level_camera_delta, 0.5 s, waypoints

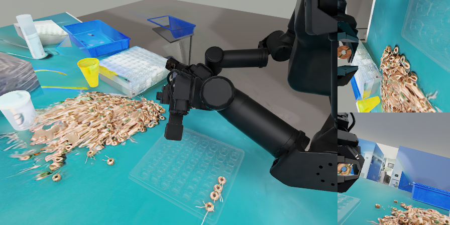R -4 431 656, -64 -6 -77, -24 97 11, 20. L -4 436 627, -21 59 78, -97 -22 -9, 43. Camera 590, 0 63 78, 100 0 0

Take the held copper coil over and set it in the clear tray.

R499500501500500500488 L501498500500500501466
